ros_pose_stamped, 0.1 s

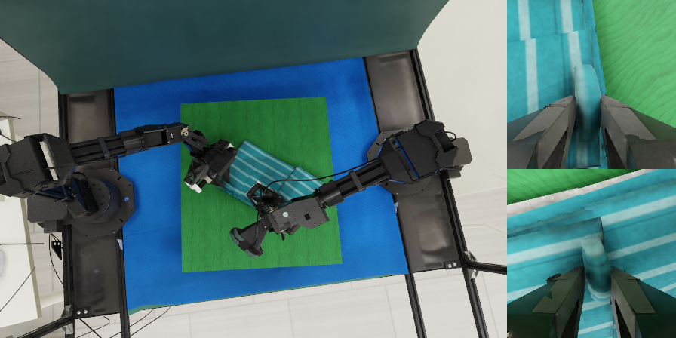R -81 -47 140, 26 -6 -96, 74 65 16, 12. L -10 78 129, -55 -38 -74, -69 71 15, 12. Camera -160 19 1050, 19 -3 -98, -13 -99 0
right_pose: {position: {x: -0.0814, y: -0.0469, z: 0.1400}, orientation: {x: 0.419, y: 0.898, z: 0.029, w: 0.132}}
right_gripper: {position: 0.0123}
left_pose: {position: {x: -0.0103, y: 0.0779, z: 0.1291}, orientation: {x: 0.372, y: -0.856, z: 0.068, w: 0.352}}
left_gripper: {position: 0.0117}

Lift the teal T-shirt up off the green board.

right_pose: {position: {x: -0.0817, y: -0.0451, z: 0.1452}, orientation: {x: 0.420, y: 0.898, z: 0.033, w: 0.127}}
right_gripper: {position: 0.0000}
left_pose: {position: {x: -0.0095, y: 0.0770, z: 0.1309}, orientation: {x: 0.373, y: -0.855, z: 0.070, w: 0.353}}
left_gripper: {position: 0.0000}
